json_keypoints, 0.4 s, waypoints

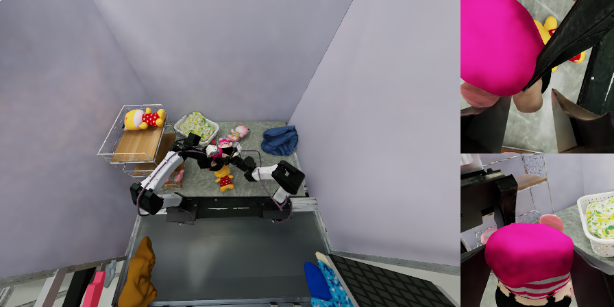R 257 68 256, 47 84 28, 88 -42 -22, 82. L 214 117 219, 10 -67 -74, -98 -21 6, 49. Camera -174 10 971, 52 -2 -86, -2 -100 1
{"right": {"points": [199.9, -32.3, 222.6, 211.9, 89.5, 267.6, 301.5, 46.4, 244.8]}, "left": {"points": [201.9, 197.2, 307.2, 180.6, 109.9, 220.6, 247.7, 124.6, 216.5]}}

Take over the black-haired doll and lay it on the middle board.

{"right": {"points": [199.9, -32.3, 222.3, 229.7, 80.8, 262.8, 283.6, 54.9, 249.1]}, "left": {"points": [202.1, 197.2, 309.4, 201.4, 113.5, 222.2, 229.0, 119.6, 220.8]}}
